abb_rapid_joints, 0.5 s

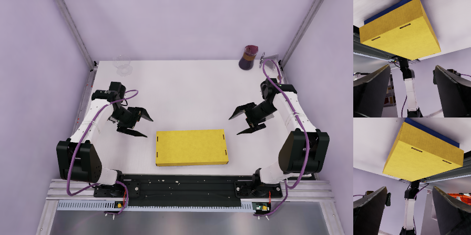R joints -3 86 70 -76 -27 60, 238 -214 156, -1 45 -89, -89 -40 -20, 68. L joints -6 81 67 -72 28 -75, 224 173 162, 2 -45 -89, 92 -33 19, 68. Camera -179 25 966, 49 2 -87, 1 -100 -2
T_ROB_R: MoveAbsJ [-2.6,85.9,70.1,-75.7,-26.9,59.9], vmax, fine, tool0;
T_ROB_R: g_MoveTo 68.0;
T_ROB_L: MoveAbsJ [-6.3,80.6,66.6,-72.0,27.6,-74.8], vmax, fine, tool0;
T_ROB_L: g_MoveTo 68.4;

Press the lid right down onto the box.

T_ROB_R: MoveAbsJ [-9.7,92.2,82.0,-90.8,-23.9,49.4], vmax, fine, tool0;
T_ROB_R: g_MoveTo 84.9;
T_ROB_L: MoveAbsJ [1.1,86.0,76.6,-86.9,25.6,-62.4], vmax, fine, tool0;
T_ROB_L: g_MoveTo 84.6;
